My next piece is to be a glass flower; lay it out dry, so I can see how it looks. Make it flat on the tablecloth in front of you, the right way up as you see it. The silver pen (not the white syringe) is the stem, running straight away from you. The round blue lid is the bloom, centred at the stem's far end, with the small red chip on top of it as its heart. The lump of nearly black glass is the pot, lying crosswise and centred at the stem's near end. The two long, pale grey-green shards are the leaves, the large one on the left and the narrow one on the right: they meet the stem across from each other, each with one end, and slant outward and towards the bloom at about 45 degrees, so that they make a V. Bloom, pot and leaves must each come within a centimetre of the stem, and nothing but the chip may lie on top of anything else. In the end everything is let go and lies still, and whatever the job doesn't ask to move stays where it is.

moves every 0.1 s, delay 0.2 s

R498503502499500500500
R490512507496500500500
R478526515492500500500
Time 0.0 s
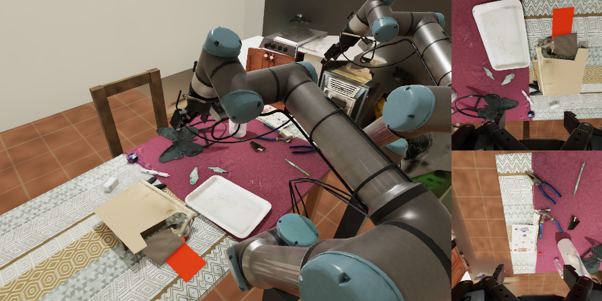C539 R609617544467588534427498432088 L473617419467589532427498432087

R461544522487501499500
R441565525483501497500
R420587523480501494500
R432574516484501494500
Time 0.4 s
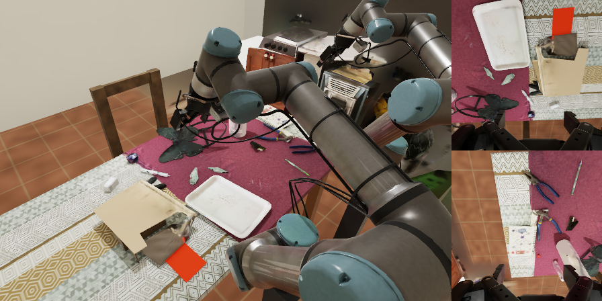C539 R603624547467590527427493432088 L473617419467589532427498432087

R417590506483501492500
R404607492484502489500
R421588489487502491500
R410606474488502488500
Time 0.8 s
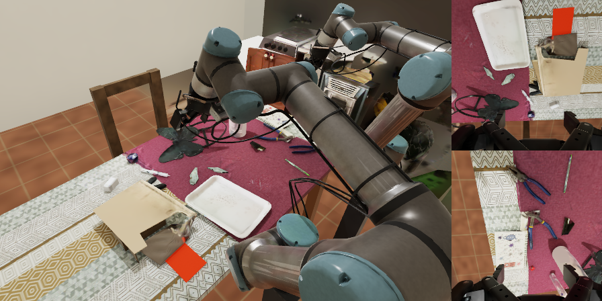C539 R584644551472595513426487434088 L473617419467589532427498432087

R434580476492501490500
R425597461492501488500
R421610445493501486500
R437591452495501488500
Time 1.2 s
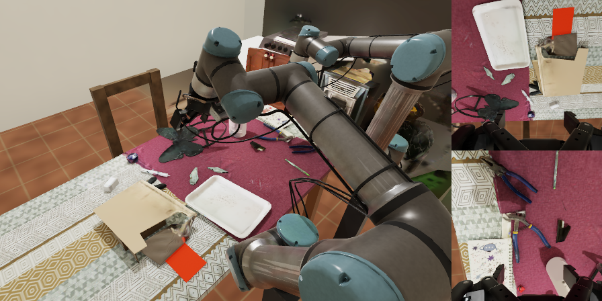C539 R564667546481598504424488437088 L473617419467589532427498432087

R437599440496501487500
R445596435498501488500
R459575448499501490500
R466569449500500491500
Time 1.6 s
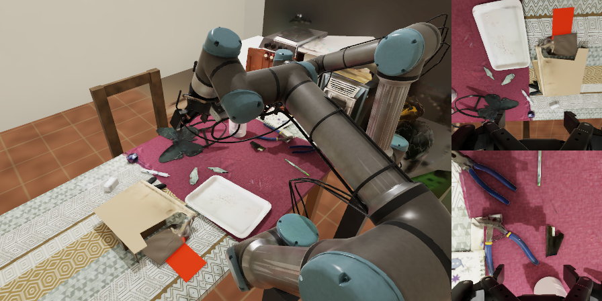C539 R548691533492600500422494438088 L473617419467589532427498432087

R476552460500500493500
R484536471500500496500
R491523482
R495513490
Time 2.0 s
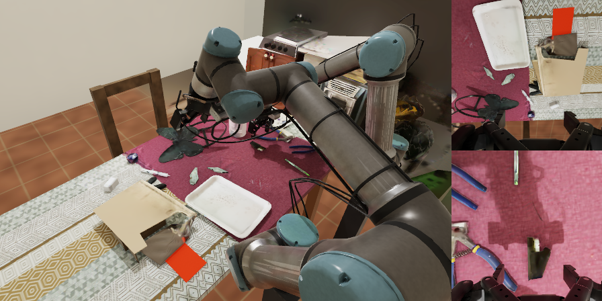C539 R540706522499600500422499438088 L473617419467589532427498432087

R498507495
R499504498
R500502499
hold
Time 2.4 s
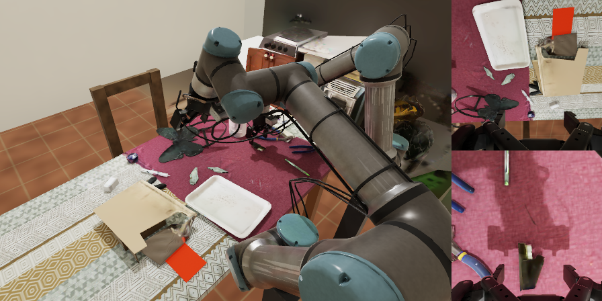C539 R539709519500600500422500438088 L473617419467589532427498432087

hold
hold
hold
R501505500500498500475
R503511500500497500475
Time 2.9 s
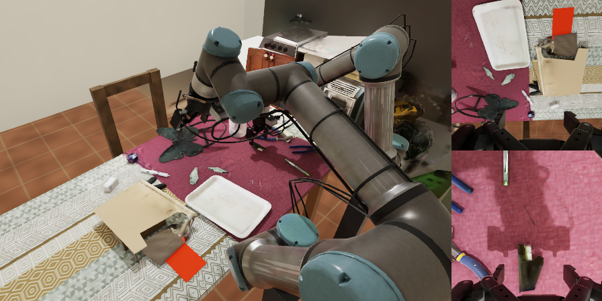C539 R539709519500600500422500438088 L473617419467589532427498432087

R503512500500496500475
R503516500
R502519500500498500483
R501521500
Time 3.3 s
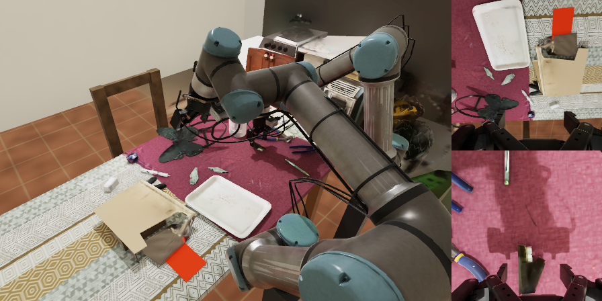C539 R540712519500600500423500436065 L473617419467589532427498432087

R500520501
R500515501
R500511501
R500507501
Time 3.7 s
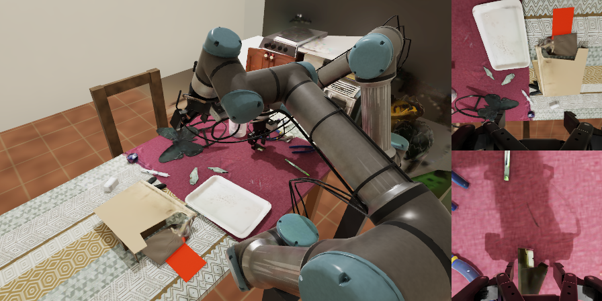C539 R540716519500600500424500435063 L473617419467589532427498432087

R500505500
R500503500
hold
hold
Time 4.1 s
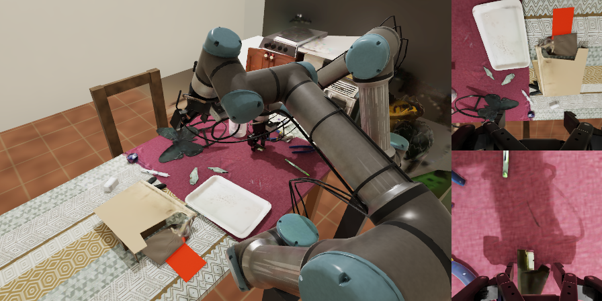C539 R540718519500600500424500435063 L473617419467589532427498432087

hold
R500500500500500500460
R500500500500500500460
R500500500500500500460
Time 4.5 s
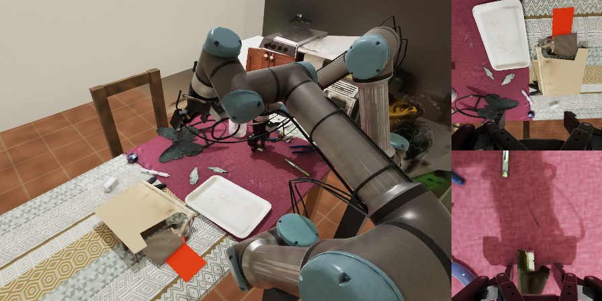C539 R540718519500600500424500435063 L473617419467589532427498432087

hold
R500500500500500500460
R500500500500500500460
R500500500500500500460
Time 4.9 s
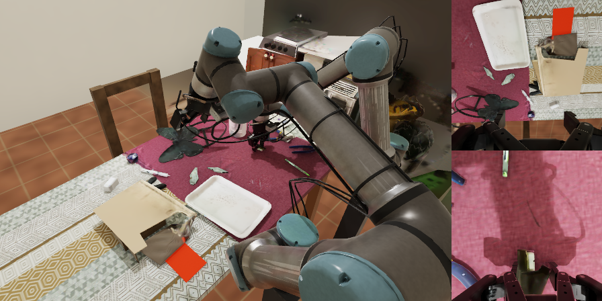C539 R540718519500600500424500435048 L473617419467589532427498432087

R500500500500500500460
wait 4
R500489500
R500478500
R504466498
R506456497
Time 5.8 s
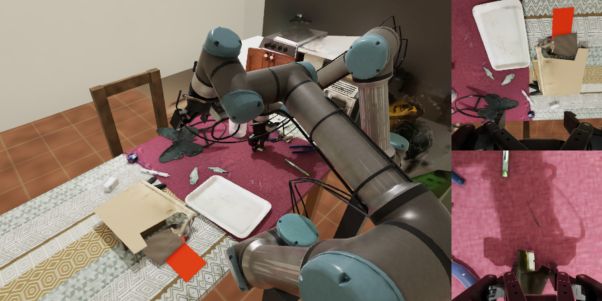C539 R540718519500600500424500435048 L473617419467589532427498432087

R515452491500492500490
R522450487500484500490
R519461488500485500490
R515473491500488500490
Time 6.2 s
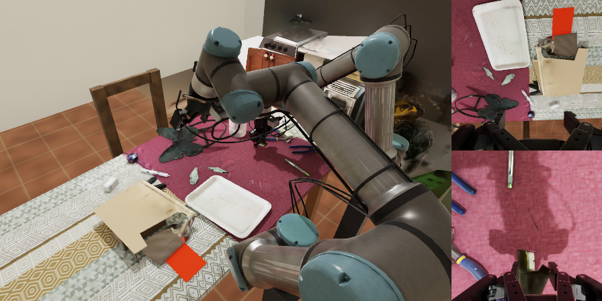C539 R542708518500600500426500433048 L473617419467589532427498432087

R509484494500493500490
R505492497500496500490
R503495499
R501497500
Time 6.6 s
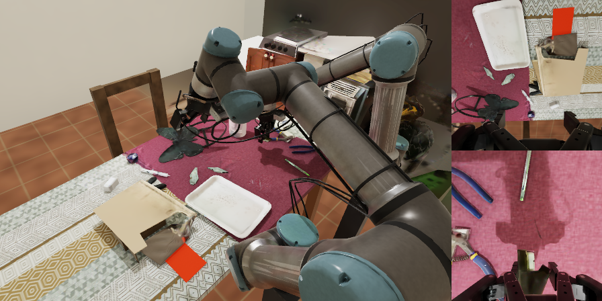C539 R545702515500600499433500426048 L473617419467589532427498432087

hold
hold
hold
hold
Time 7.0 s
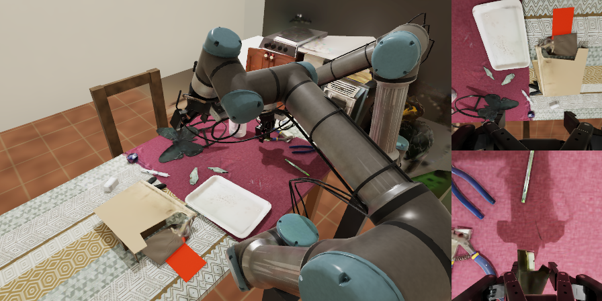C539 R546701515500600499434500425048 L473617419467589532427498432087

hold
R500501499501499500490
R500501493501495500490
R501502485500488500490
R502504474500480500490
R504505465500472500490
R506506456500464500490
R508507448500458500490
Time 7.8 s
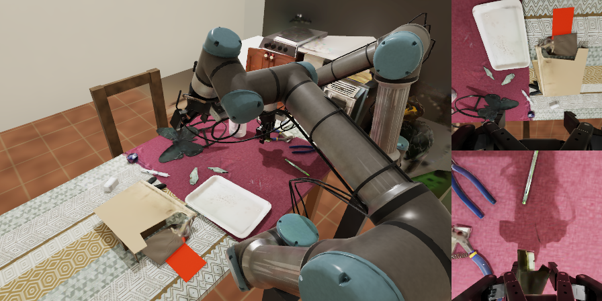C539 R546701512500600500442500418048 L473617419467589532427498432087

R510508443500452500490
R513509439500448500490
R516510437500446500490
R518510436500445500490
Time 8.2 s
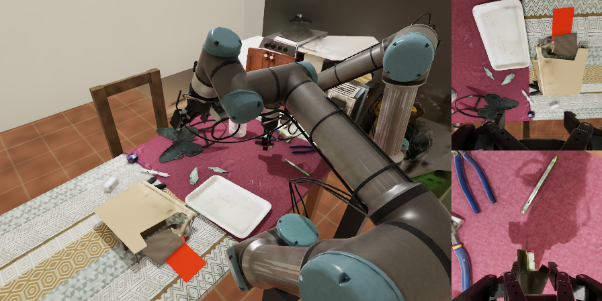C539 R548703499500600500475500403048 L473617419467589532427498432087

R520510438500445500490
R521510440500446500490
R522510445500449500490
R521509451500454500490
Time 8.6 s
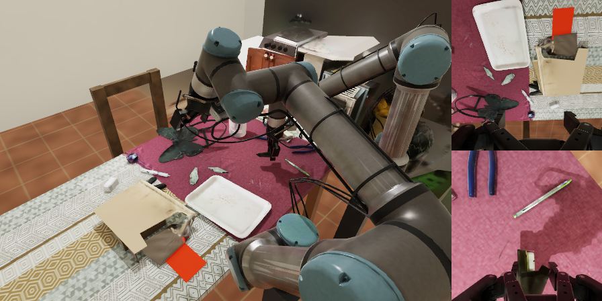C539 R552705484500600500520500402048 L473617419467589532427498432087

R519508458500460500490
R517507466500467500490
R513505475500476500490
R509504483500485500490
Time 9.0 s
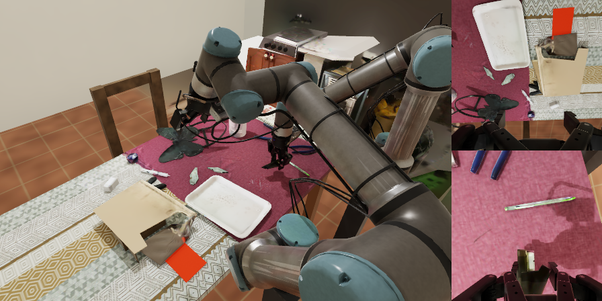C539 R557707473500600500555500416048 L473617419467589532427498432087

R505502490500491500490
R503502494500495500490
R502501497
R501501498
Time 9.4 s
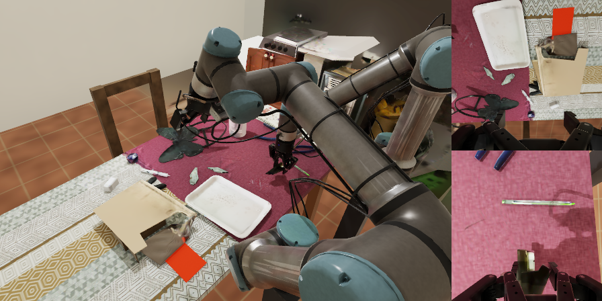C539 R559708469500600500565500424048 L473617419467589532427498432087

hold
hold
hold
hold
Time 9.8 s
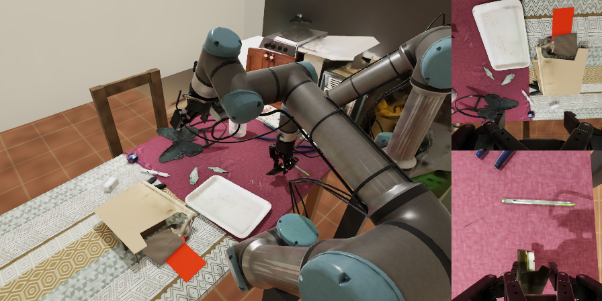C539 R559708469500600500566500425048 L473617419467589532427498432087

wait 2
R500506500
R500512500
R499518500
R499522500
R499524500
R499525500500501500490
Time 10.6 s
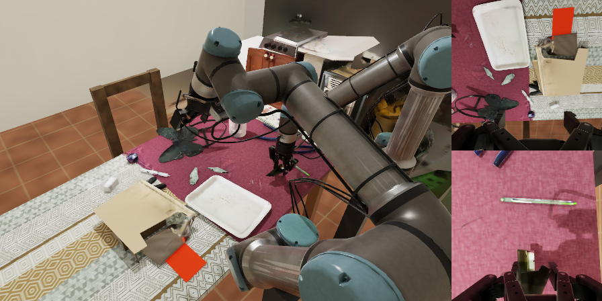C539 R559711469500600500566500425048 L473617419467589532427498432087

R500521500
R500516500
R500511500
R500508500
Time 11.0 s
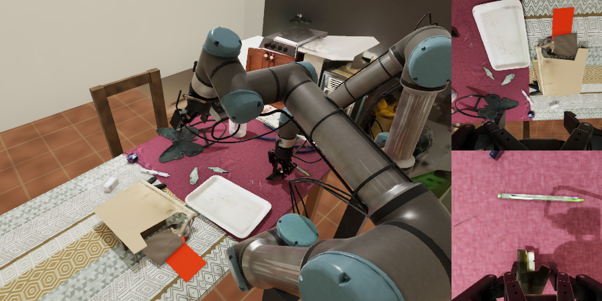C539 R559716469500600500566500424048 L473617419467589532427498432087

R500505500
R500504500500500499514
R500502500500500499512
R501502500500500500512
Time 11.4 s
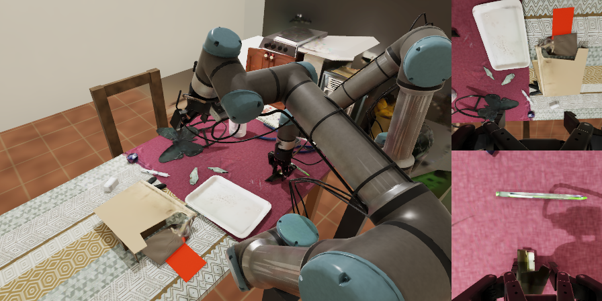C539 R559718469500600500565500424048 L473617419467589532427498432087

R500501500500500500512
R500500500500501500512
hold
hold
